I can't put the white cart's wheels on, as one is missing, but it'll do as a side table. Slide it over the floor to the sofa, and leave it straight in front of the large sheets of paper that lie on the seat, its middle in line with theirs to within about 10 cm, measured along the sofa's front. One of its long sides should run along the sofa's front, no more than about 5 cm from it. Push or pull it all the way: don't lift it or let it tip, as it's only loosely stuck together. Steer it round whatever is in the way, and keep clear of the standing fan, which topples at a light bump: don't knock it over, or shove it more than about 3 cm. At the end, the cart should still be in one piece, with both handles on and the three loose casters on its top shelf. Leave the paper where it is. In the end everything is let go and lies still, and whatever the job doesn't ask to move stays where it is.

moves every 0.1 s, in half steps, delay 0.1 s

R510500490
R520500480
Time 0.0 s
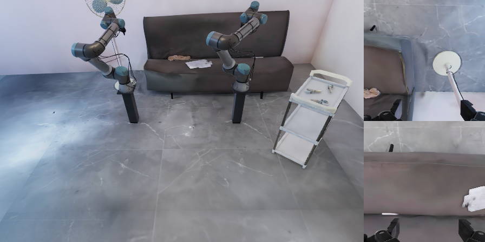C542 R651701792502588547400500505088 L330699808502588548400501503088

R540500460
R557500445
R581500423500502500500
R598500406499504502500
R621498383497508500500
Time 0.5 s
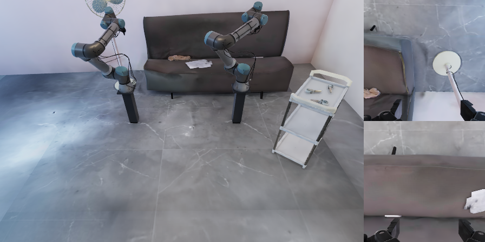C542 R659701784502588547400500505088 L330699808502588548400501503088

R639498367497510500500
R651498353496514502500
R658498344496516502500
R659498337496518502500
R657498328495520504500
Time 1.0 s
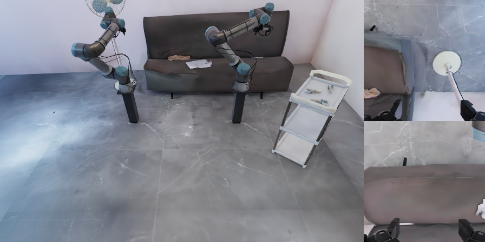C542 R681701763505589545401499512088 L330699808502588548400501503088

R648498318493522502500
R638498308492524504500
R620498298492526504500
R606498290492528504500
R587500282491530506500
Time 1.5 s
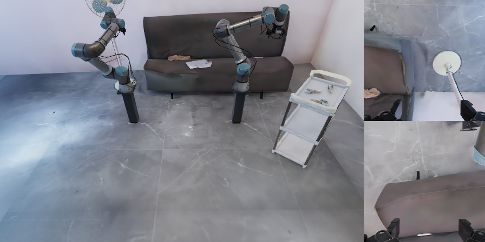C542 R702701736508591540403498524088 L330699808502588548400501503088

R572500276489530504500
R560500272489530504500
R552502269489530504500
R546502267489530504493
R545502265489532504493
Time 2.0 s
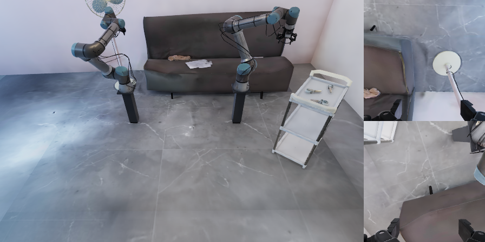C542 R712701706512593535407498538088 L330699808502588548400501503088

R545504265489530504484
R545504265490530503484
R545506265490528503481
R545508265490528503483
R545508265492526504482
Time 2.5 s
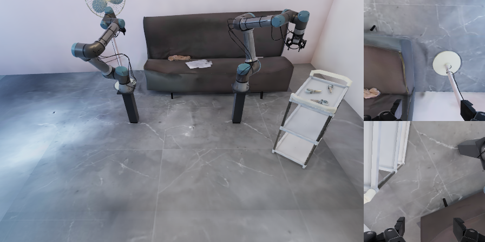C542 R720702667515595527415498553072 L330699808502588548400501503088

R545510265492524504484
R545510265492522504486
R545512265493520502488
R545514265493518502492
R545514265496516502495
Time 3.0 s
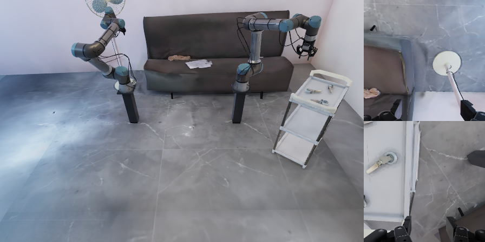C542 R727703633516596521422499563053 L330699808502588548400501503088

R543514284496512502500
R538514303497508500500
R532512339
R525510368
R516508412
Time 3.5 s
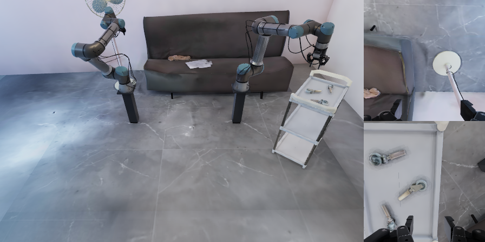C542 R733705603517597519425500567051 L330699808502588548400501503088

R509506444
R505504471
R502502484
R500500493
R499500494
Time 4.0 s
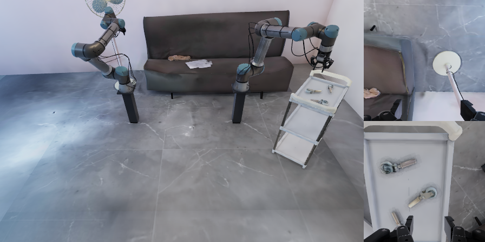C542 R734706597517597519425500567051 L330699808502588548400501503088

hold
hold
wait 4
R497514518498500503500
R495526534496500505500
R490556563491500508500
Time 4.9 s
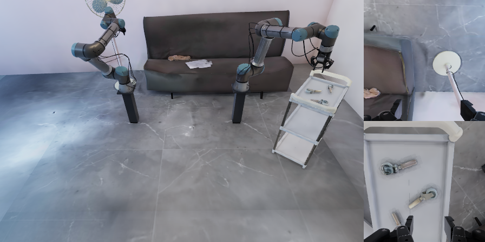C542 R734707597516597519425500567051 L330699808502588548400501503088

R486580585487500510500
R485604596485500514500
R483622602484500515500
R483636595481500516500
R484646588480500517500
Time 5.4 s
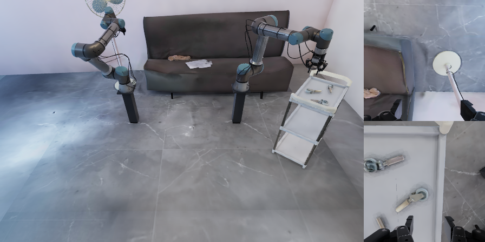C542 R732720610510599512425499567051 L330699808502588548400501503088

R486654575480500517500
R487660563480500517500
R489652547485500514500
R492640537487500510500
R495616524492500507500
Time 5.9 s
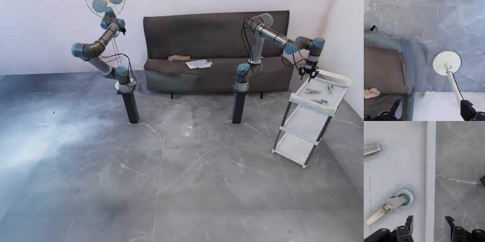C542 R730743619502600502425500567051 L330699808502588548400501503088

R496594515
R498566509
R498542506
R499524504
R500512503
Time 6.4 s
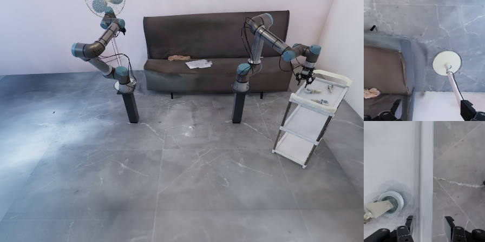C542 R729754621500600500425500567051 L330699808502588548400501503088

R500506503
R500504503
hold
hold
hold
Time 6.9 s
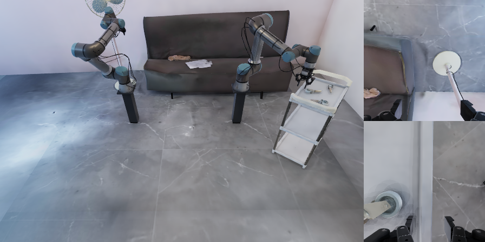C542 R729756621500600500425500567051 L330699808502588548400501503088

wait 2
R501500498
R502502497
R502504497
R504504495
R504504495
R504504495
R504506495
R504506495
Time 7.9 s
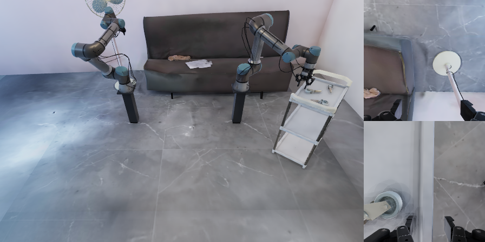C542 R730756621500600500425499567051 L330699808502588548400501503088

R504506495
R502506497
R502506497
R501506498
R501506498
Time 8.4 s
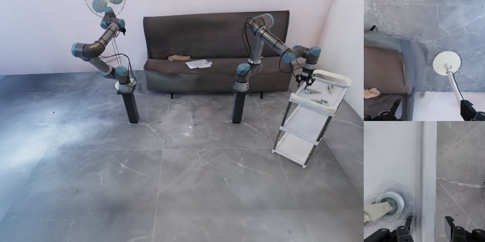C542 R730757620500600500425500567051 L330699808502588548400501503088

R500508500
R500508500
R500508500
R500508500
R500508500
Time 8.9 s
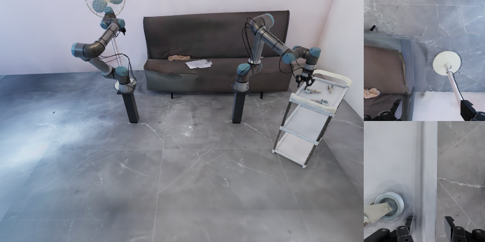C542 R730758620500600500425500567051 L330699808502588548400501503088

R500500500
hold
R499498502
R499496502
R500494500
R500492500
R501492498
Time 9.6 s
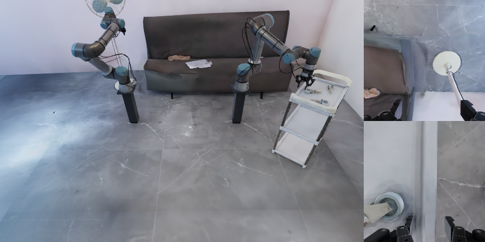C542 R730758620500600500425500567051 L330699808502588548400501503088

R501494498
R500492500
R500492500
R500494500
R500494500
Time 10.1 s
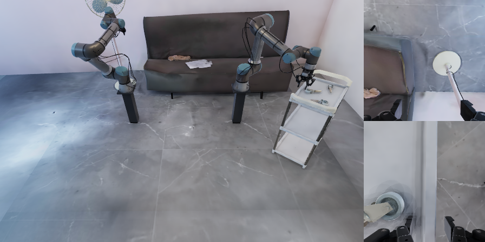C542 R730757620500600500425499567051 L330699808502588548400501503088

R500496500
hold
hold
R500498500500500500460
R500498500500500500460
R500498500500500500460
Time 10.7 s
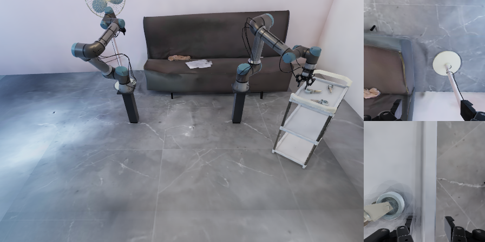C542 R730757620500600500425500567051 L330699808502588548400501503088

hold
R500500500500500500461
R500500500500500500475
R501502498500500500482
R501502498500500500482
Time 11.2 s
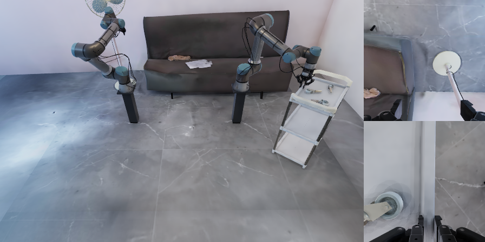C542 R730757620500600500425499567018 L330699808502588548400501503088

R501502498500500500482
R500502500
R500500500
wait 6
R483492500502496501490
R466484499503492502490
R428482496503482502490
R396482492503472502490
R353486479502460501490
R319490468500450503490
R295494453499442502490
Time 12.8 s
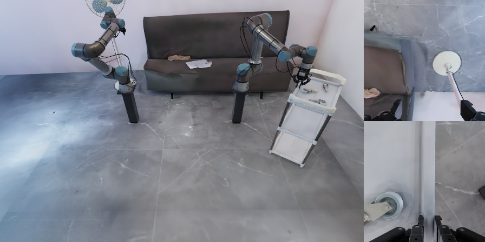C542 R719755619498600502419498558018 L330699808502588548400501503088

R282496440499438502490
R277498424500436500490
R275498410500434500490
R272498397500436500490
R268498389500436500490
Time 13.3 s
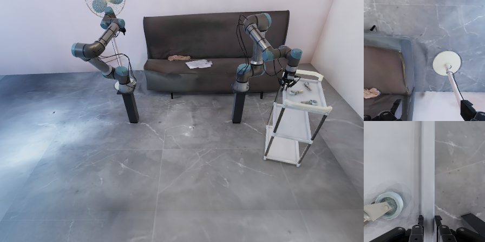C542 R684754607498600501404498526018 L330699808502588548400501503088

R266498385500442500490
R262498383500446500490
R258498385500454500490
R256496388499460502490
R252496397499470502490
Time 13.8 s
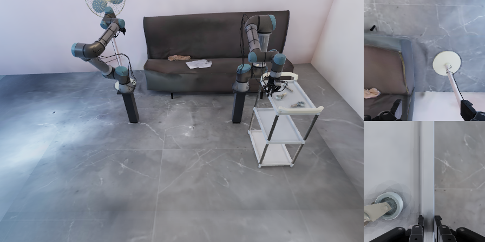C542 R652754591498600501400498500018 L330699808502588548400501503088

R247496407499478502490
R242496420499486502490
R238496432500494500490
R235496453498500499490
R233496469498508499490
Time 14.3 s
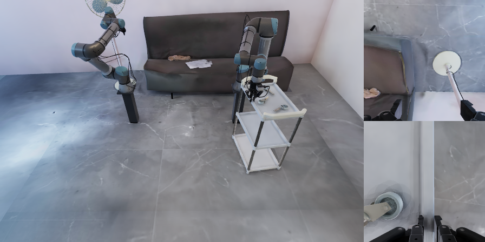C542 R611754576497600500401497489018 L330699808502588548400501503088

R232496496498514499490
R234496517499518502490
R237496547499524502490
R241496570499528502490
R251496597500534500490
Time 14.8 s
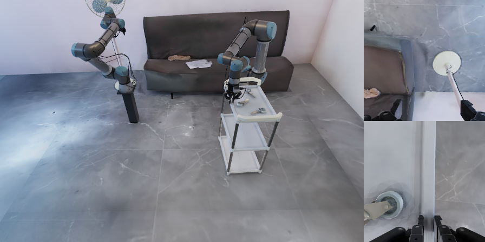C542 R572754578498600500400498498018 L330699808502588548400501503088

R261496617500538500490
R275496641500544500490
R287496660500546500490
R302496679500550500490
R314496693500552500490
